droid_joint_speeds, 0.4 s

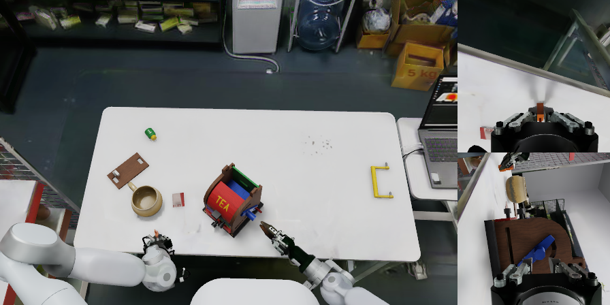R joints -50 36 -33 89 -49 7 41, 422 -91 104, 66 75 0, 8 -6 99, 27. L joints 165 41 -75 -115 62 38 61, 403 272 11, 57 23 -79, -37 93 0, 10. Camera 48 -13 1338, 46 3 -89, 3 -100 -2

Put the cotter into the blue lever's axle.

[0.00, 0.00, 0.00, 0.00, 0.00, 0.00, 0.00, 0.69, -0.06, -0.04, 0.01, -0.08, 0.01, -0.02, 0.05, 1.00]
